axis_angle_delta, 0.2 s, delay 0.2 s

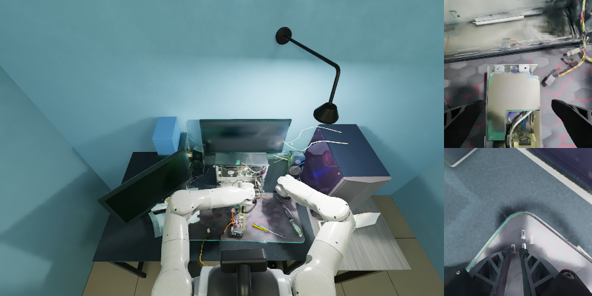R 512 -356 17, 22 -29 -93, -79 -61 0, 11. L 468 -68 82, 34 -6 -94, -18 -98 0, 82. Camera -50 56 1165, 65 -1 -76, -3 -100 -1

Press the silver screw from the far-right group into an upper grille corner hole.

right position: 0.0 0.0 -0.2; rotation: 0.73 0.68 0.05 0.6; gripper: 1.1
left position: 1.0 0.3 -0.9; rotation: 0.33 0.91 0.27 0.2; gripper: 8.2
